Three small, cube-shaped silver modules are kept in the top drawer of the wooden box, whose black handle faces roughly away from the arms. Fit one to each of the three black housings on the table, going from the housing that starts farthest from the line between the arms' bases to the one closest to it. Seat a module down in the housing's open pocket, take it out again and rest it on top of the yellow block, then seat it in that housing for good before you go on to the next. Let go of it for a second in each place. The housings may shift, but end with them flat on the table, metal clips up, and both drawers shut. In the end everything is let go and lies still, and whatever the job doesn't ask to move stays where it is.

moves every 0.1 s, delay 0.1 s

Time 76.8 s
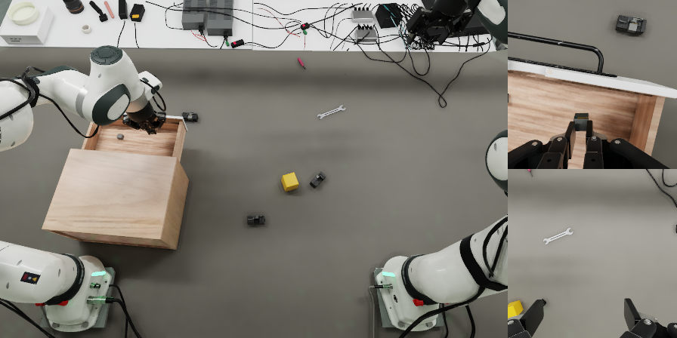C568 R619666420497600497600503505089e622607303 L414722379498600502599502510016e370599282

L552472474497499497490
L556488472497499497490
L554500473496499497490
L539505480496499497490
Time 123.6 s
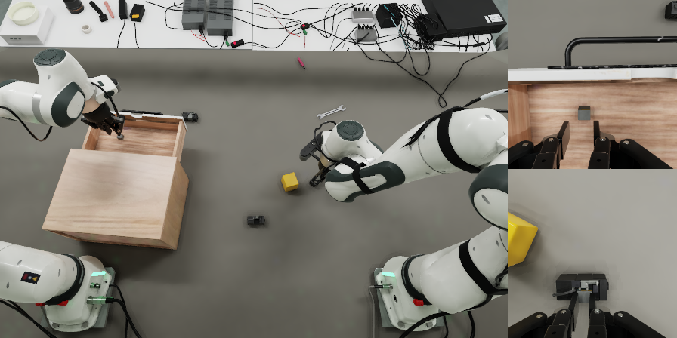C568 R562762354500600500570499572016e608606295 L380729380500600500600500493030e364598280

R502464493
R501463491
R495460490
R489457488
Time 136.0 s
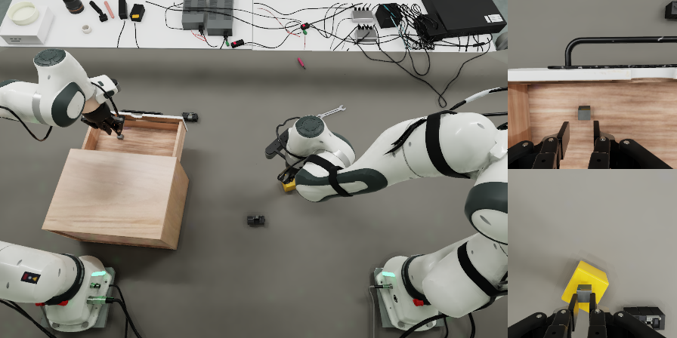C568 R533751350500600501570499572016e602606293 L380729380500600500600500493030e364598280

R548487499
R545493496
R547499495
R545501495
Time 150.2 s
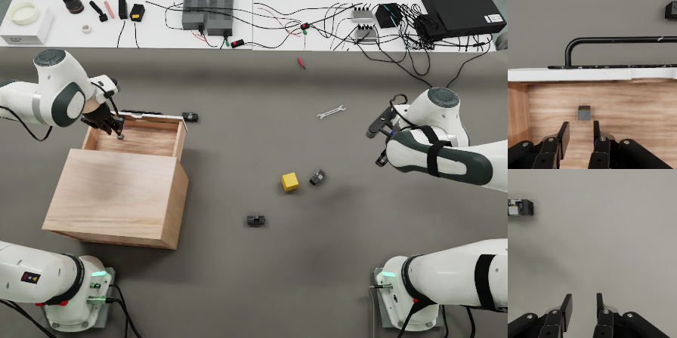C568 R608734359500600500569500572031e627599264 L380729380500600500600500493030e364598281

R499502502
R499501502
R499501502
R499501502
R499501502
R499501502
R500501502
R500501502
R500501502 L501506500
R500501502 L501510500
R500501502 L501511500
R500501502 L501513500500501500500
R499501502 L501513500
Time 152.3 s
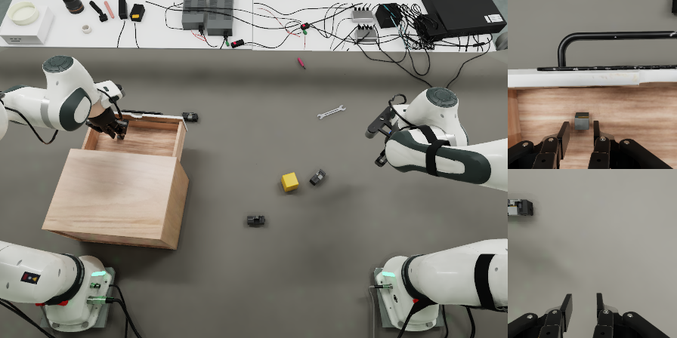C568 R607735360500600500569500572031e627599265 L380735381500600499600500492030e365600285

L500503499
L500502499
L500502499
L500502499
hold
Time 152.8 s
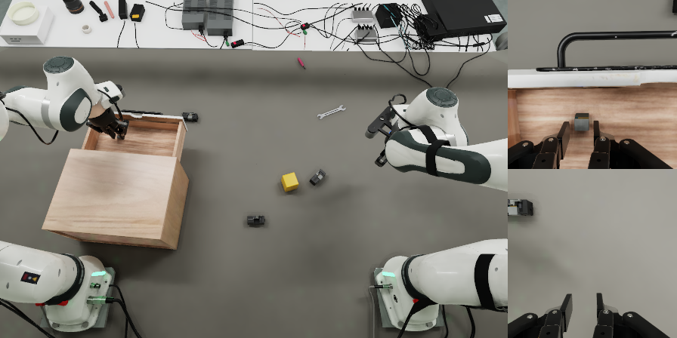C568 R607735360500600500569500572031e627599265 L380736381500600500600500492030e365600286

hold
hold
hold
hold
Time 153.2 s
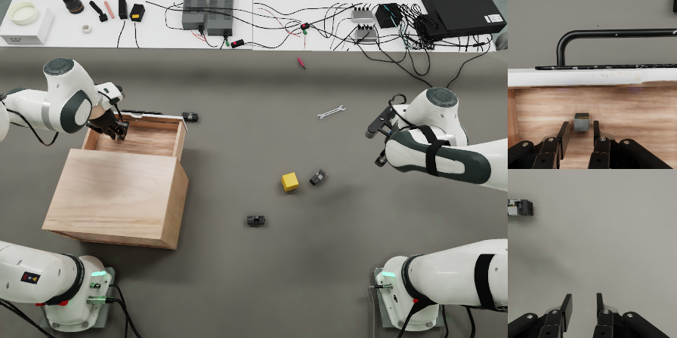C568 R607735360500600500569500572031e627599265 L380737380500600500600500492030e365600286

hold
L500499500500501500469
L500499500500500500469
L500499500500500500470
L500499500500500500483
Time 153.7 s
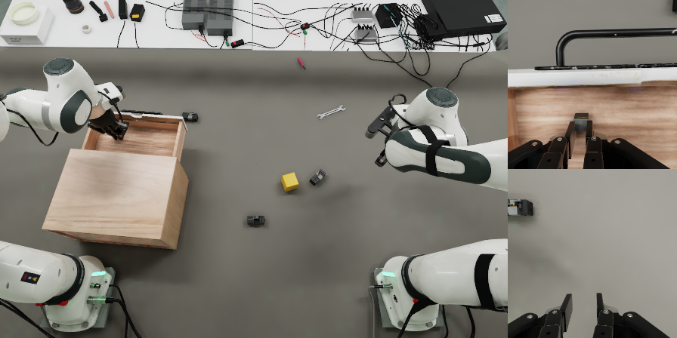C568 R607735360500600500569500572031e627599265 L380737380500600500600500491016e365600285

L500499500500500500483
L500499500500500500483
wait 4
L500495500
L500492499
L500486499
L500480498
L500470497
L500463497
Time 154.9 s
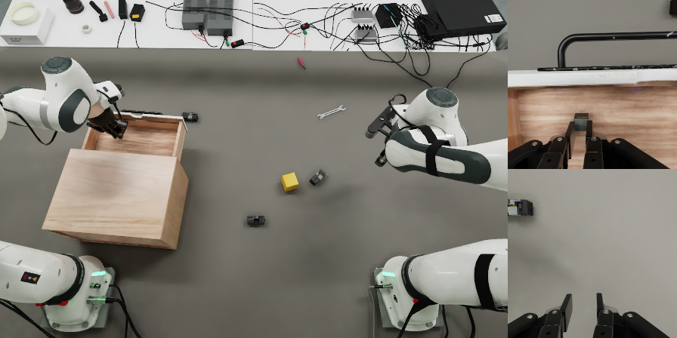C568 R607735360500600500569500572031e627599265 L380734381500600501600500491016e364599283

L500452497
L501444497
L511438492499499501490
L521435486
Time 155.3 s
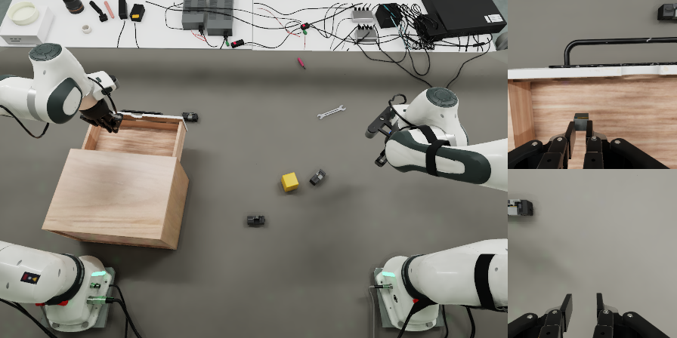C568 R607735360500600500569500572031e627599265 L381722380501600501600499491016e363598276

L531449480499497501490
L539464477500496501490
L542478475499496501490
L532490480499496501490
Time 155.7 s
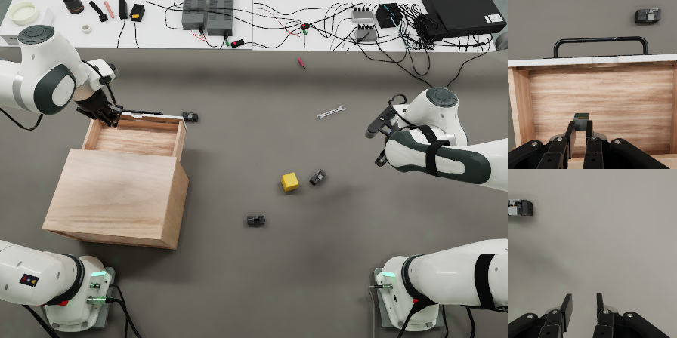C568 R607735360500600500569500572031e627599265 L391706375501600501600499490016e361597265

L532497479498496501490
L533500477498495500490
L538501473499495500490
L531500477499495500490
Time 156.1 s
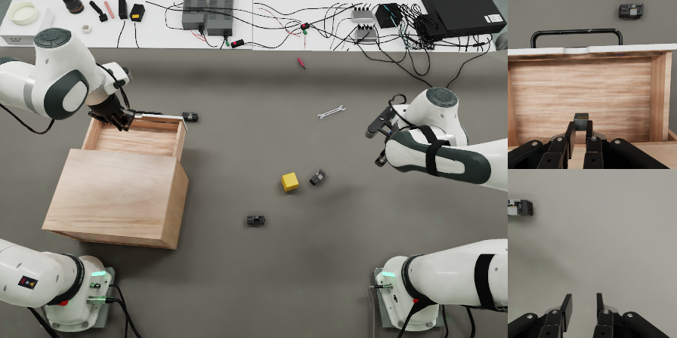C568 R607735360500600500569500572031e627599265 L400705370501600501600500491016e362597263

L532499475499496501490
L533498475500495500490
L538498473500495500490
L530498477500495500490
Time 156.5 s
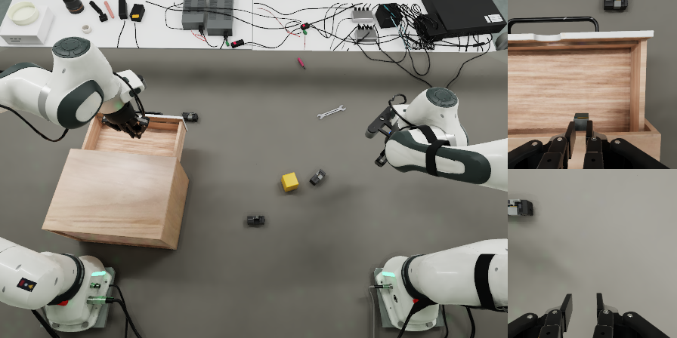C568 R607735360500600500569500572031e627599265 L410705364501600500600500492016e362597261

L532498476500496501490
L533499476499495501490
L538499474499495500490
L530499478499495500490
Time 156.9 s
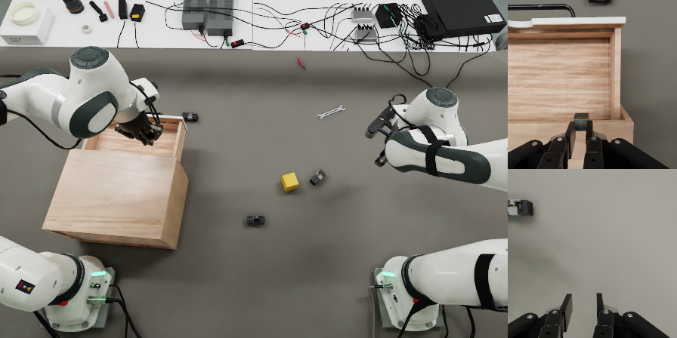C568 R607735360500600500569500572031e627599265 L420705358500600501600500493016e363597260

L532500478499496500490
L533502478499496501490
L539503477499495501490
L533503481500495500490
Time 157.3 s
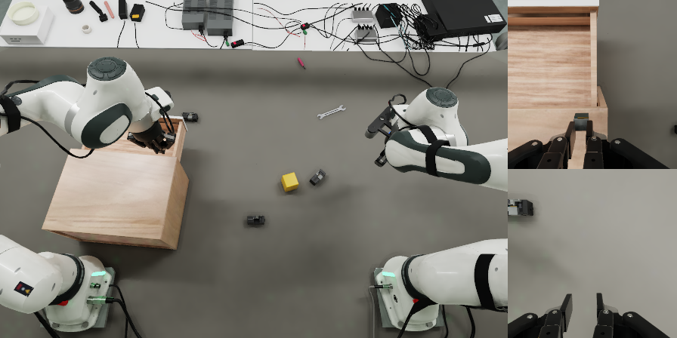C568 R607735360500600500569500572031e627599265 L430706351500600500600500493016e364597259

L535507482499495500490
L538511484499496500490
L542515483499495500490
L537514487499496500490
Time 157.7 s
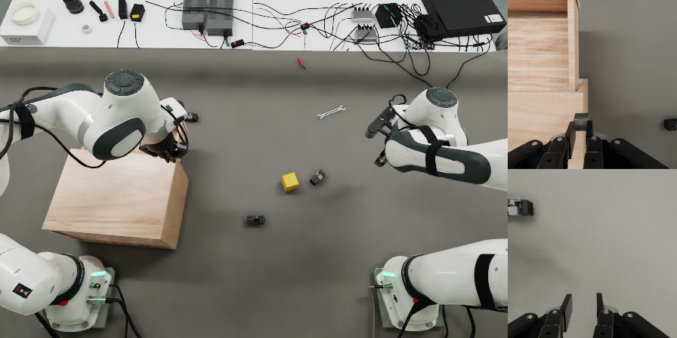C568 R607735360500600500569500572031e627599265 L439707345500600501600500494016e365597259

L539518486498496500490
L539521487498496500490
L543524485498495500490
L536520489499496500490
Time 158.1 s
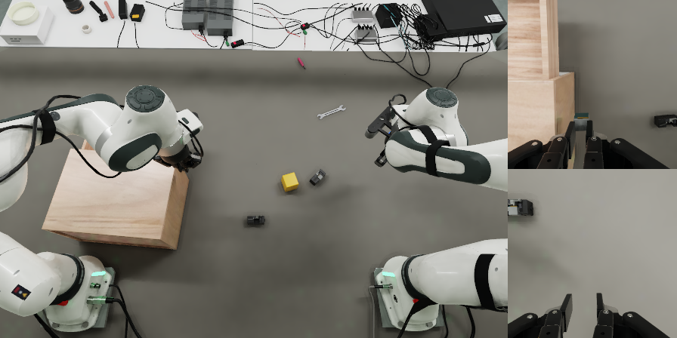C568 R607735360500600500569500572031e627599265 L448711339500600501600500495017e368597262

L537522488499496500490
L538523488499496500490
L541526487499496501490
L534522490500496501490
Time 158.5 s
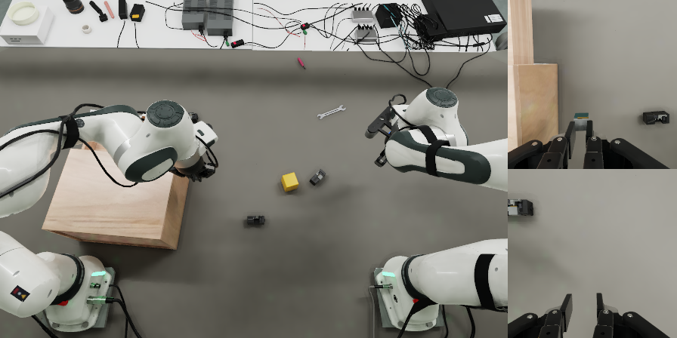C568 R607735360500600500569500572031e627599265 L457717334501600500600499497017e372598267

L535524491500497501490
L536525491501497502490
L539527489501497502490
L534522491501497502490
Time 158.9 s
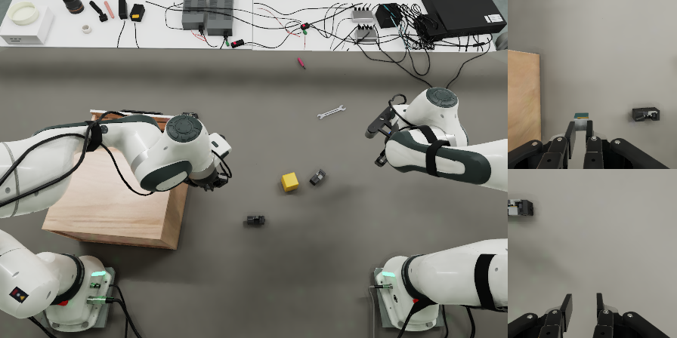C568 R607735360500600500569500572031e627599265 L467724328501600500600499498017e377599273

L537524490
L538525490
L541527488501497501490
L535523491
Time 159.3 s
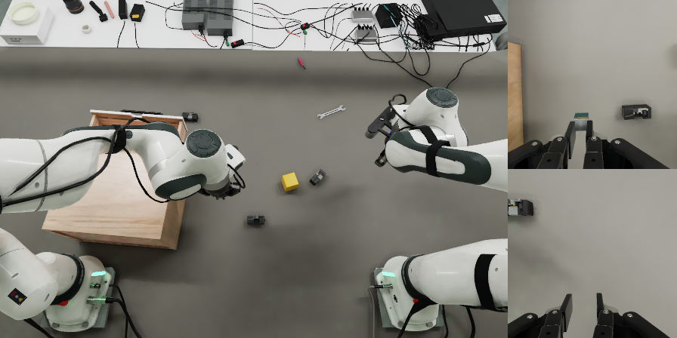C568 R607735360500600500569500572031e627599265 L474730324501600500600499499017e382601278

L537525489
L539526489
L541527488500497500490
L544530485500497500490
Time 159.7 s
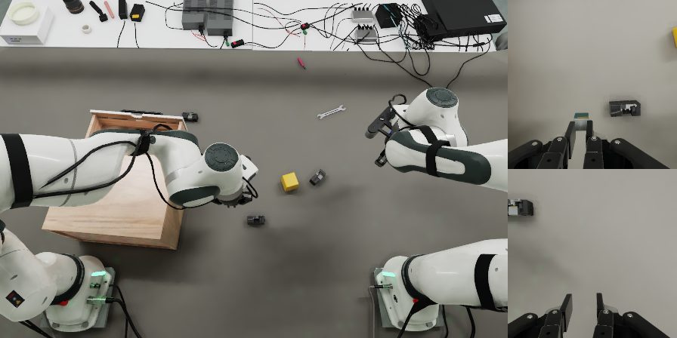C568 R607735360500600500569500572031e627599265 L484737318500600500600500500017e390605285

L545532485500497500490
L538528489501497501490
L534527493501497501490
L530525496501497500490
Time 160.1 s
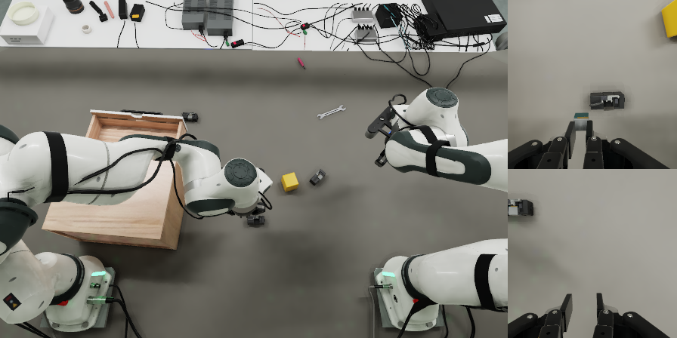C568 R607735360500600500569500572031e627599265 L492743313500600499600500500017e397609289

L526523498501497500490
L520517501501497500490
L517517502502497500490
L514515503502498500490
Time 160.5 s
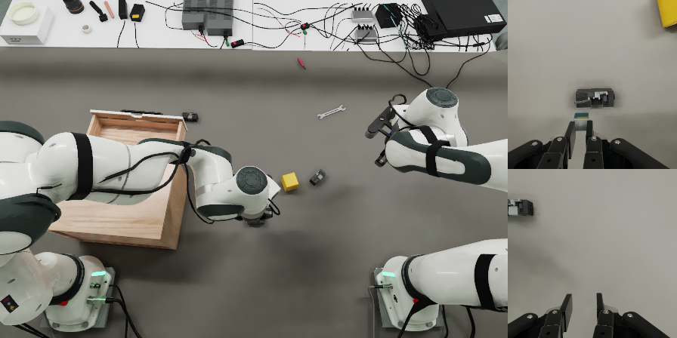C568 R607735360500600500569500572031e627599265 L497749310500600498600500501017e402613292

L513515503502498500490
L512515502
L512513503502497500490
L511513503502497500490
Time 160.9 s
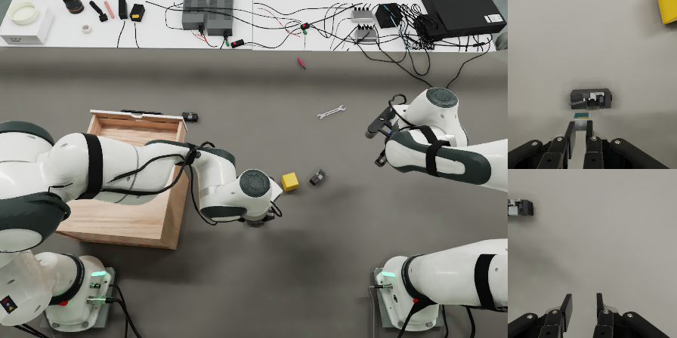C568 R607735360500600500569500572031e627599265 L499752310500600498600500501017e405615294

L510513504502498500490
L509514504
L508512504
L508510504502497499490
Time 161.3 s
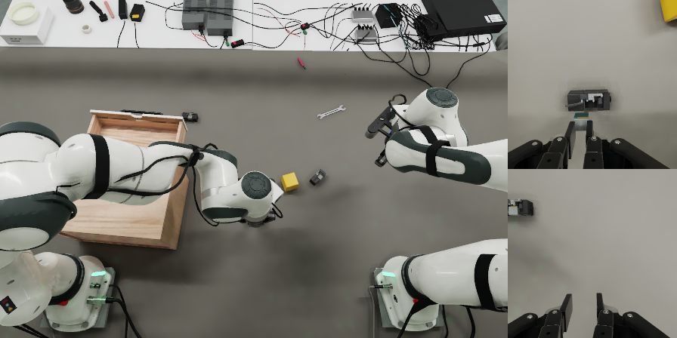C568 R607735360500600500569500572031e627599265 L499754310499600498600501501017e406617294

L508507504502497499490
L508505504502497499490
L507504504
L507504504
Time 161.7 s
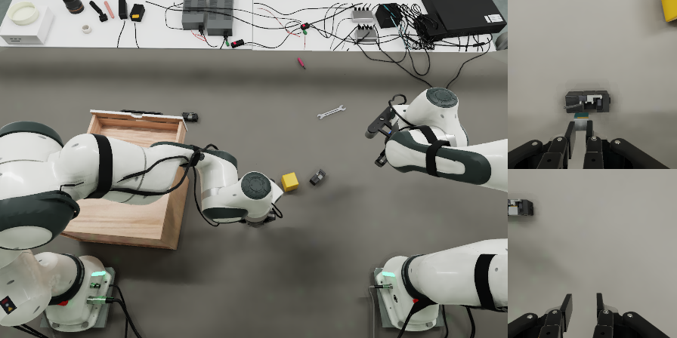C568 R607735360500600500569500572031e627599265 L500755310500600499600500501017e407617295

L506504503
L505504501
L504503500
L502501500
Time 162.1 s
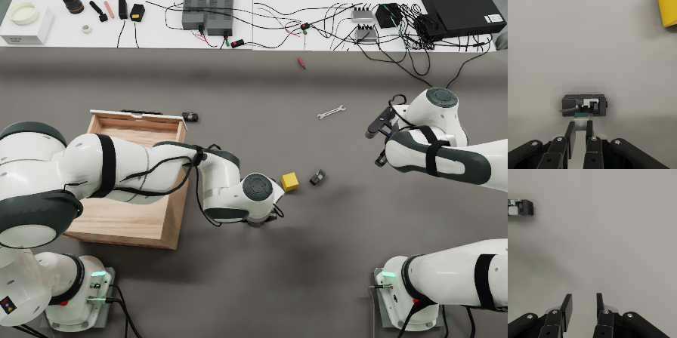C568 R607735360500600500569500572031e627599265 L501756311500600500600500503017e407618295

hold
hold
L499498499
L498498499
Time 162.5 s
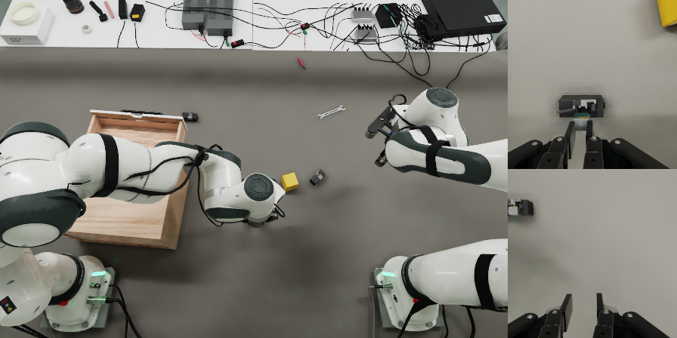C568 R607735360500600500569500572031e627599265 L502757311501600500600499503017e408619296

L498498499
L498498499
L498498499
L498498499
L498498499
L499500500
L499501501
L500503501
L500504501
L500506501
L500507501
L500509501
L500510501
L500510501
L501509501
L501507501
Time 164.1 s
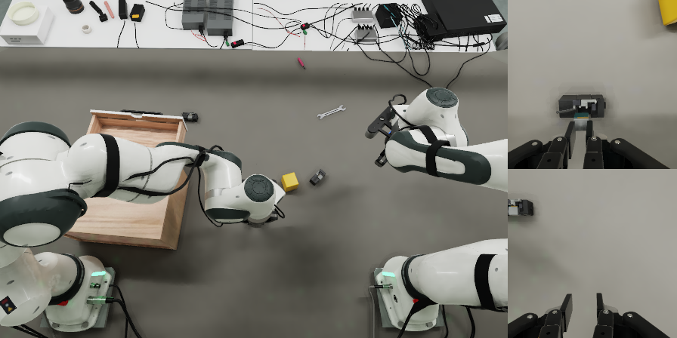C568 R607735360500600500569500572031e627599265 L502758311500600500600500503017e408619296

L502506502
L502505502
L501504502
L502502501
